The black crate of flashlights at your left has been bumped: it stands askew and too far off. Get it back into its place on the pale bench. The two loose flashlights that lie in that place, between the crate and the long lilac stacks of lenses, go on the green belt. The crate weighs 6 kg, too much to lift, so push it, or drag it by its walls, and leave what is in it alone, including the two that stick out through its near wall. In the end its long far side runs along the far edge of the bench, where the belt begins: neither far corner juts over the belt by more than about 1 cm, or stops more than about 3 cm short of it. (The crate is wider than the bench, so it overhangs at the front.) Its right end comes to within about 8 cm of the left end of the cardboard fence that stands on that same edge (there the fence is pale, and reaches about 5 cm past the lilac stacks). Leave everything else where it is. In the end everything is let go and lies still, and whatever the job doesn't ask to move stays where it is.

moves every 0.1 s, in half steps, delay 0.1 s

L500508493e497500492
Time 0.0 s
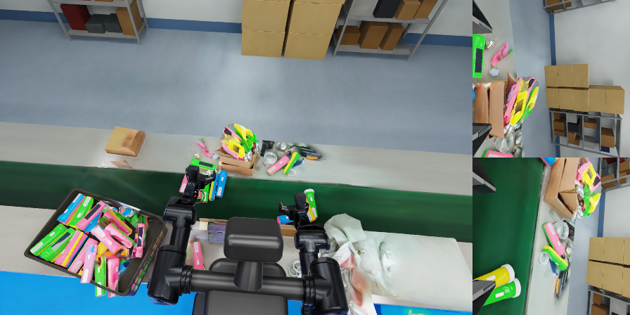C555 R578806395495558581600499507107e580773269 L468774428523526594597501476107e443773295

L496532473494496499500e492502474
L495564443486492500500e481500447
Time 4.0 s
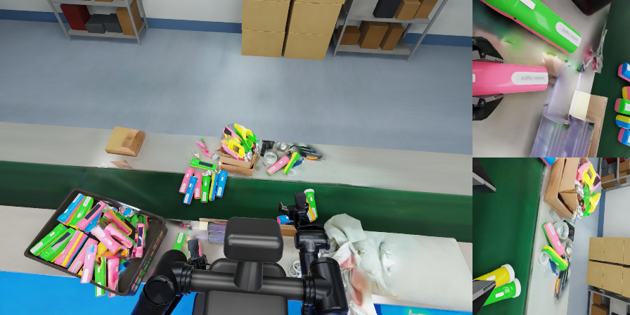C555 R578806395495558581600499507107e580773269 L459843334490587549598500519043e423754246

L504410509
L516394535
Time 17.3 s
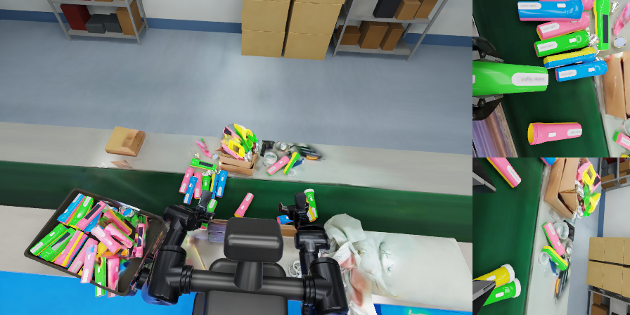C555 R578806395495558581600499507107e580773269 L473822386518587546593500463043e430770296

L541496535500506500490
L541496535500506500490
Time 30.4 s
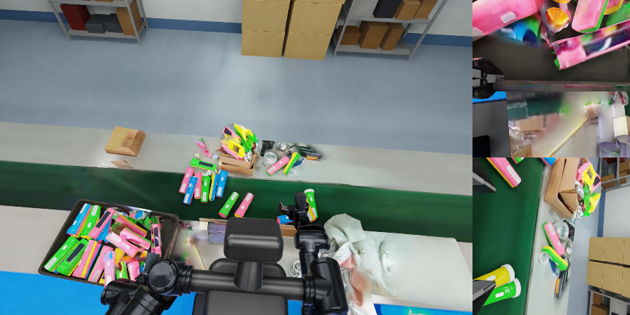C555 R578806395495558581600499507107e580773269 L418821306501595532598505482000e409714228

L549498501500498490500
L546498500499500491500
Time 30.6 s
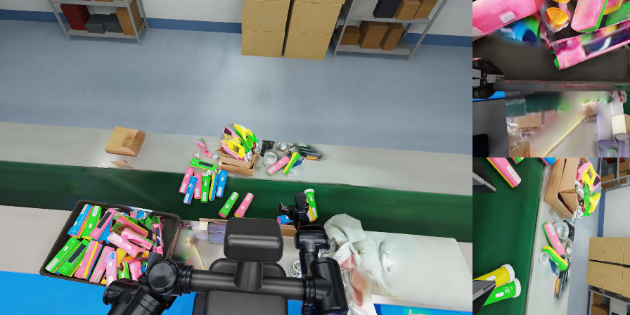C555 R578806395495558581600499507107e580773269 L419821306501595533598505483000e409715228

L548498499498500489500
L549498501499498488500
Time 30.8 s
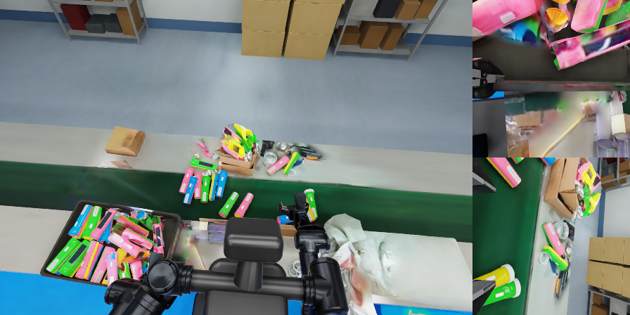C555 R578806395495558581600499507107e580773269 L420821306500595532598505483000e410715228

L545498499500498490500
L538498499499500491500
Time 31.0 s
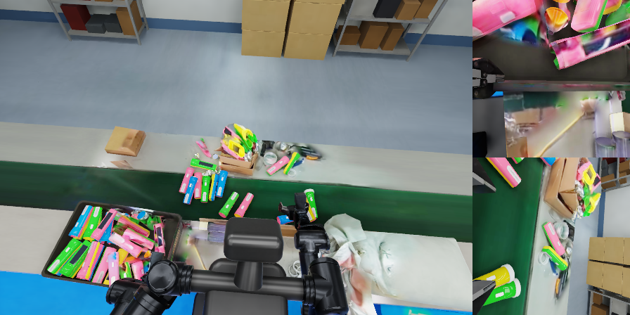C555 R578806395495558581600499507107e580773269 L422821307501595533599505484000e410716228

L532498498499502491500
L529500497499502491500
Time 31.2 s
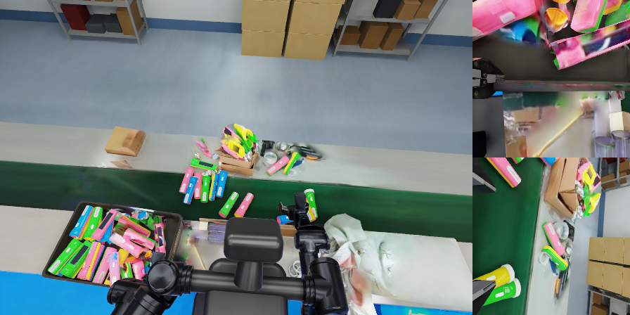C555 R578806395495558581600499507107e580773269 L423821307500595532599505484000e411717227

L529500497499502491500
L529500497499502491500
L529500497499502491500
L529500497499502491500
L529500497499502491500
L538500499499500491500
L548498499499498491500
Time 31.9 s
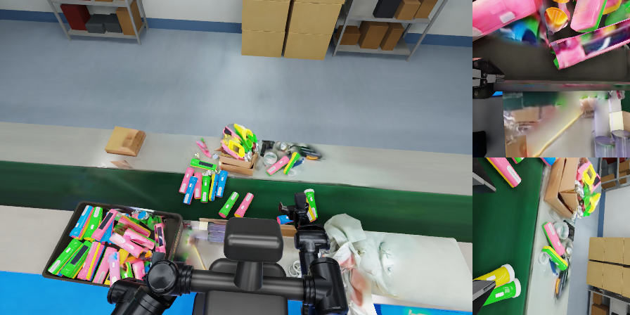C555 R578806395495558581600499507107e580773269 L423821307500595533599505484000e411717227

L556498501499498488500
L562498502498498487500
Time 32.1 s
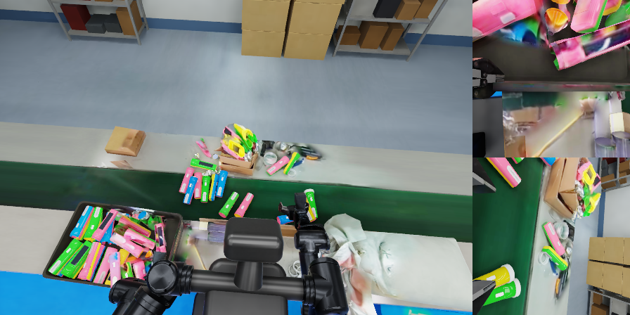C555 R578806395495558581600499507107e580773269 L424821307499595532599506485000e412718227

L559498501499496488500
L555496503500496490500
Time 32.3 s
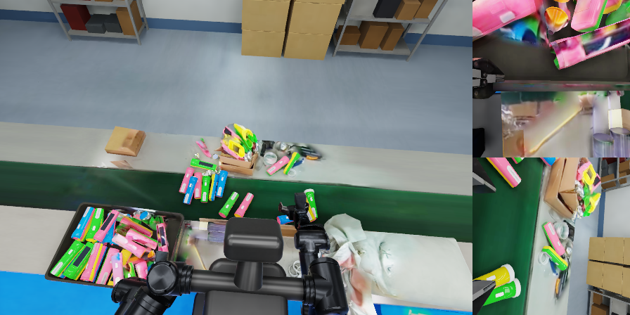C555 R578806395495558581600499507107e580773269 L427821307500595532599505487000e413720227

L555496503500498490500
L558496504499498488500
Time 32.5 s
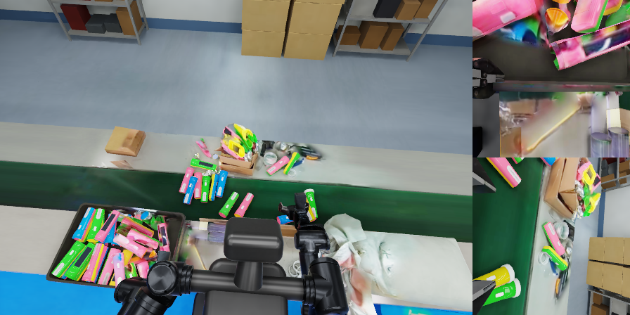C555 R578806395495558581600499507107e580773269 L429821308499595533599505488000e414722227

L558496504499498488500
L557496502500498490500
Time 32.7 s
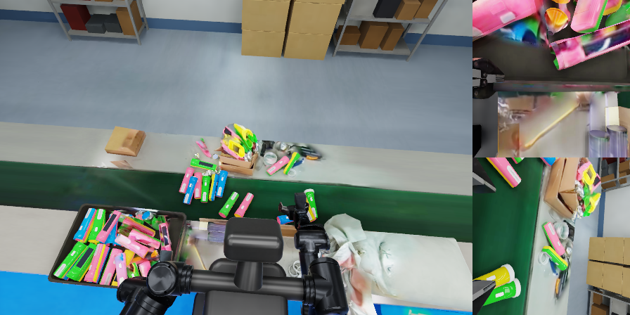C555 R578806395495558581600499507107e580773269 L432821308499595533599505490000e415724227

L555496503500498490500
L555496503499498488500
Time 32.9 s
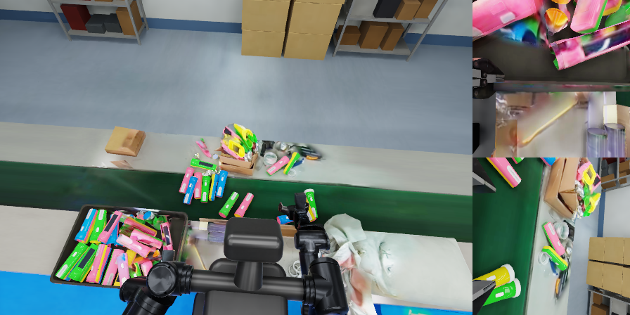C555 R578806395495558581600499507107e580773269 L434821309498594533599505491000e416725227

L525480505499500488500
L495464503500500490500
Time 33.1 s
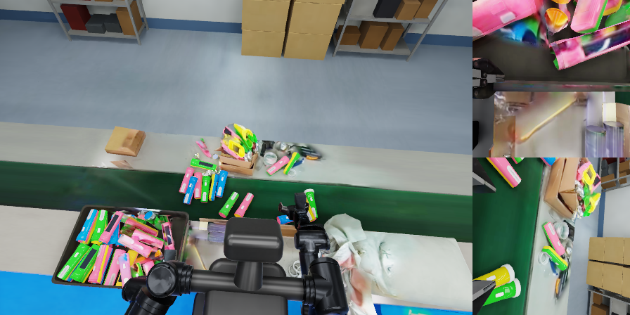C555 R578806395495558581600499507107e580773269 L436821309499595533600504492000e417726226

L488432503504500495500e487444487
L487410502507500500500e494426480
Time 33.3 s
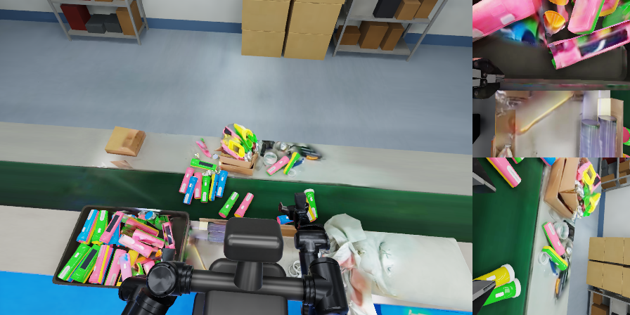C555 R578806395495558581600499507107e580773269 L437816309503594533600499492000e417723225

L491442501507502503500
L493482497
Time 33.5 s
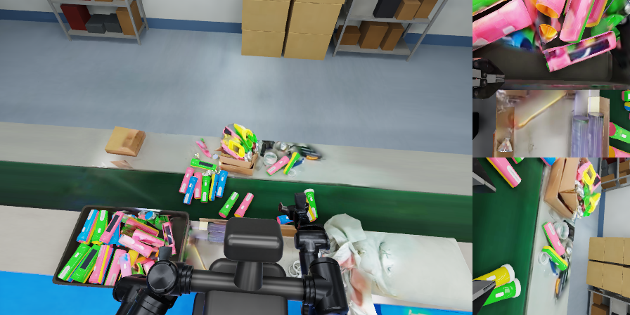C555 R578806395495558581600499507107e580773269 L436808310503593535600500491000e416717224

hold
hold
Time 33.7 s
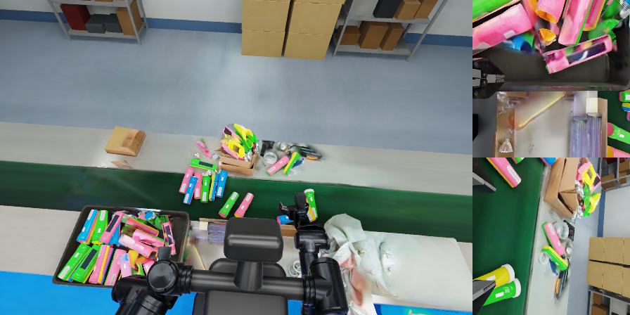C555 R578806395495558581600499507107e580773269 L435807309503593536600500491000e416715223

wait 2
L517488508502500489535
L535478515503500479535
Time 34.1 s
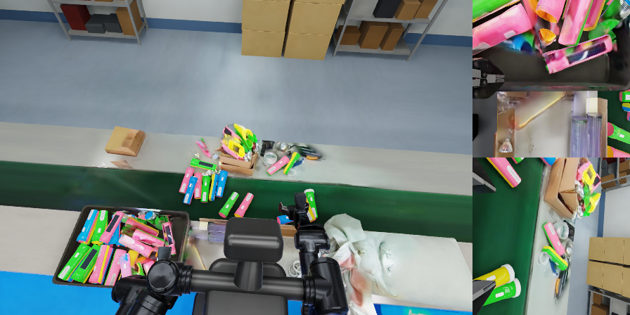C555 R578806395495558581600499507107e580773269 L436807309505593536600498491004e416715223

L533474521503498476540
L532474522505498475540
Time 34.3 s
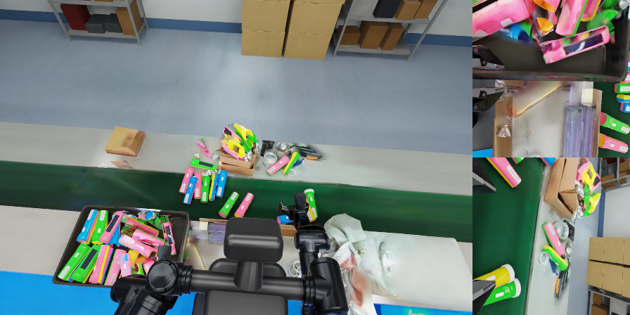C555 R578806395495558581600499507107e580773269 L441804311513592537599489492032e416715223

L521480517505498482540e485488506
L511490509503500491540e480484509
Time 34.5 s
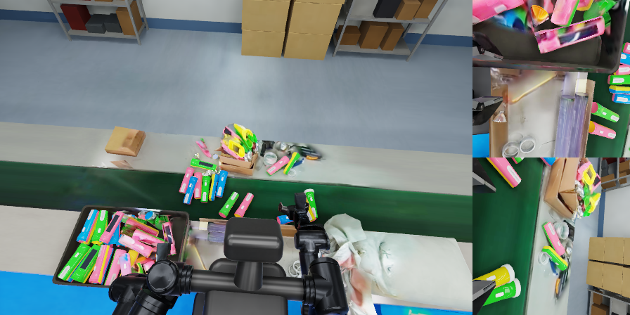C555 R578806395495558581600499507107e580773269 L444802313521590539598481492058e416715223

L508496502501502494540
L509494503500500493528
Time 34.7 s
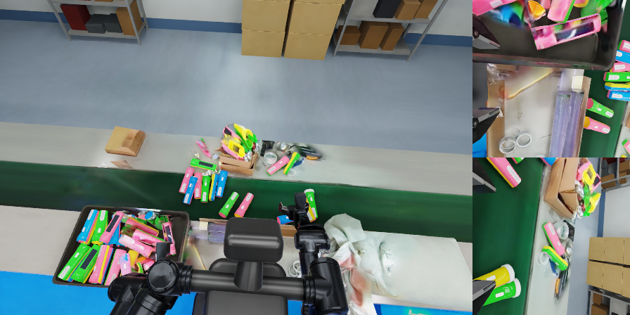C555 R578806395495558581600499507107e580773269 L445801314524589539597478492086e415714224

L511492505500500493514
L507492507501500494500
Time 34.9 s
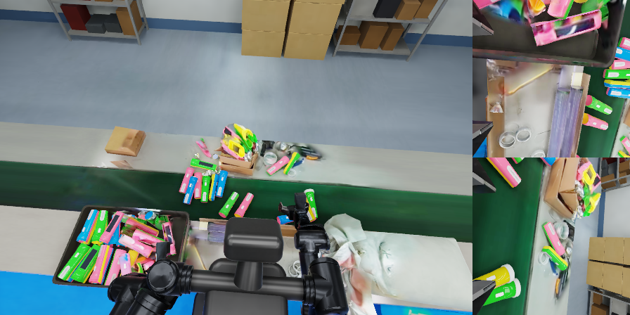C555 R578806395495558581600499507107e580773269 L447800314526588539596475492105e415714224

L506496506
L502498503e487492506
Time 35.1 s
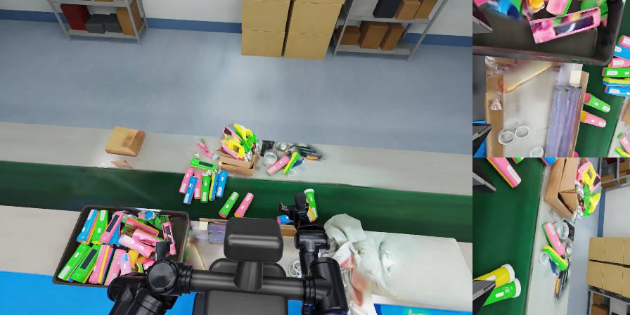C555 R578806395495558581600499507107e580773269 L448799314528587540596473492107e414714224

Le487490506
hold
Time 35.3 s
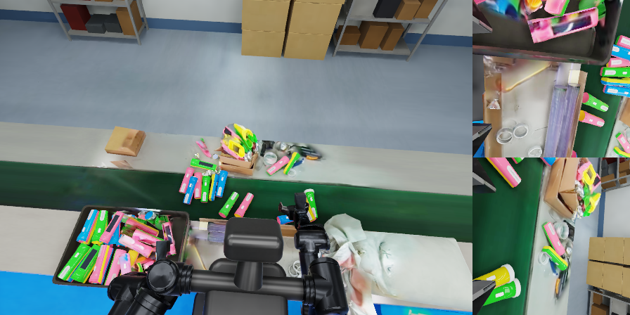C555 R578806395495558581600499507107e580773269 L448799315528587540596473492107e413713225

hold
hold
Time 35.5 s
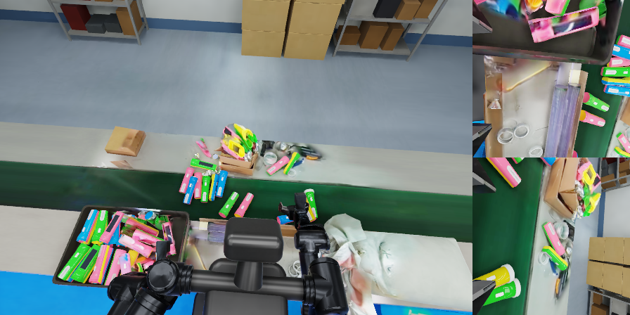C555 R578806395495558581600499507107e580773269 L448799315528587540596473492107e413713225

hold
hold
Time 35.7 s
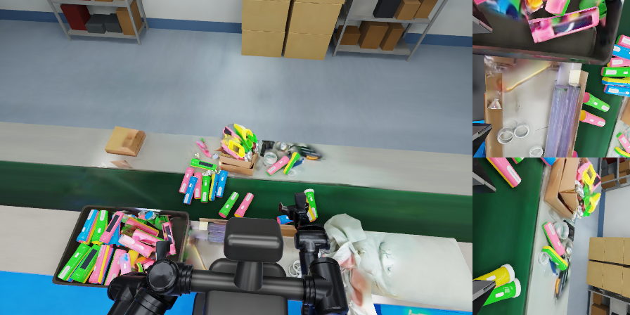C555 R578806395495558581600499507107e580773269 L448799315528587540596473492107e413713225

hold
hold
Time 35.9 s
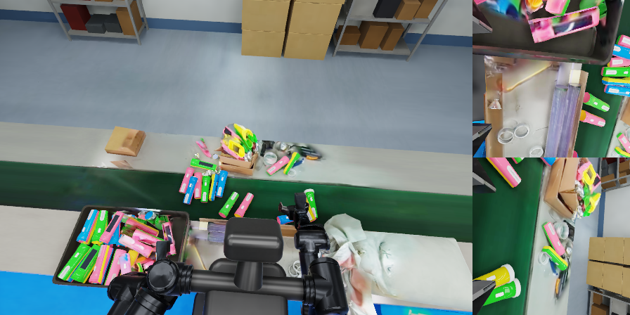C555 R578806395495558581600499507107e580773269 L448799315528587540596473492107e413713225

hold
hold
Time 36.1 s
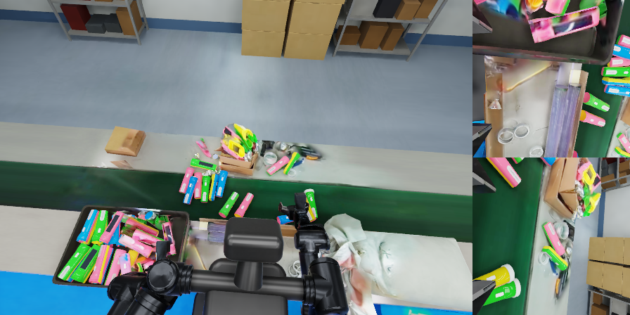C555 R578806395495558581600499507107e580773269 L448799315528587540596473492107e413713225

hold
hold
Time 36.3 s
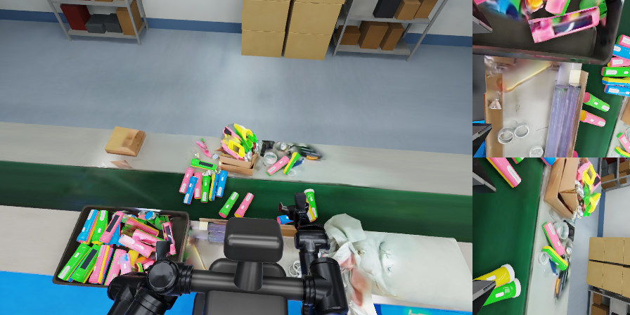C555 R578806395495558581600499507107e580773269 L448799315528587540596473492107e413713225

hold
hold
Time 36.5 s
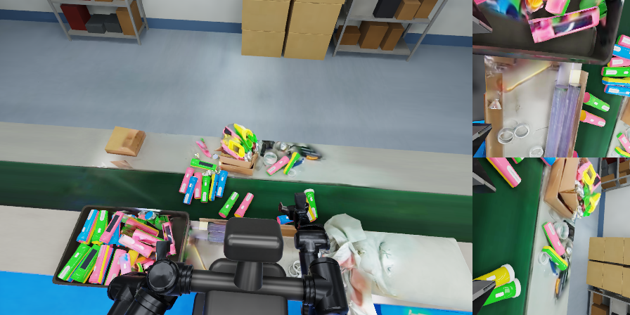C555 R578806395495558581600499507107e580773269 L448799315528587540596473492107e413713225

done
